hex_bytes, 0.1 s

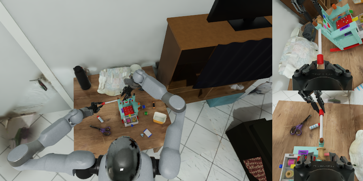R -97 1167 629, -47 87 -15, -28 1 96, 46. L -263 1182 581, 45 61 65, 21 63 -75, 20. Camera 1403, 1 86 52, 100 -2 0

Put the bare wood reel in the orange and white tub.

8008008178008008008D7800800800800800800FFF
